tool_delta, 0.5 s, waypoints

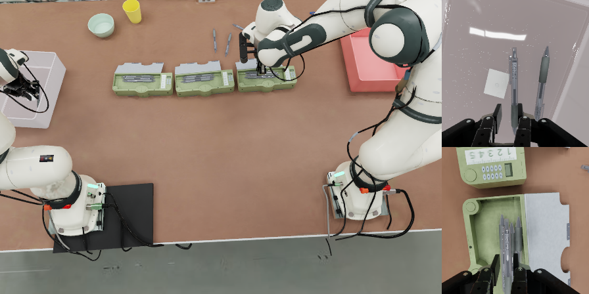R 163 1035 738, 0 100 1, -2 -1 100, 22. L -798 1061 628, -4 100 -1, 97 4 23, 26. Camera 1105, 0 94 35, 100 0 0

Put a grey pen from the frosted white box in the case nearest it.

R500500500500500500499 L496508502496500500501
